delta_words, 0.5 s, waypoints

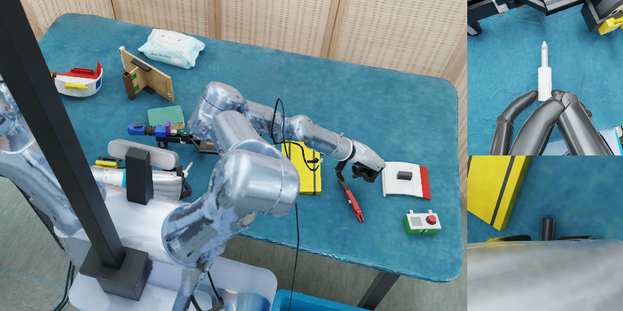R 309 1009 679, -24 97 8, 92 20 35, 30, tips -8 97 115, -25 120 141, -25 80 84, -39 82 69, -57 80 62. L -130 1013 666, 23 86 45, 89 -1 -45, 14, tips 24 95 109, 55 108 136, 46 80 85, 53 84 62, 67 80 48. Camera 1058, 1 80 59, 100 -1 0

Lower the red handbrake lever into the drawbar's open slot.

R left 4 down 35 near 2 cw 1 open 6t500500500i500499500 L right 0 tipaway 0 close 14t500500500i500500500
